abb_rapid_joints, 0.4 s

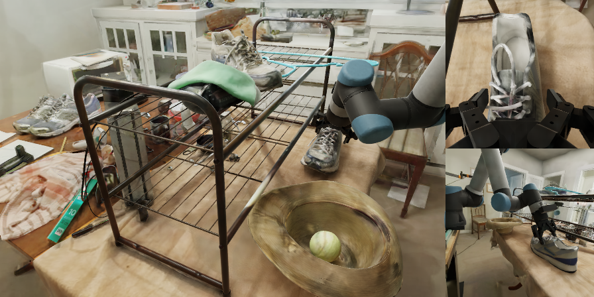R joints -230 -58 126 -188 -99 35, 444 -384 92, 20 -48 -85, -98 -10 -17, 78. Camera 279 522 553, 47 -73 -50, -85 -52 -3
MoveAbsJ [-230.2,-58.5,126.3,-187.9,-98.9,34.6], vmax, fine, tool0;
g_MoveTo 77.8;

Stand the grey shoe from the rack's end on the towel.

MoveAbsJ [-228.8,-61.6,128.6,-186.9,-99.5,35.8], vmax, fine, tool0;
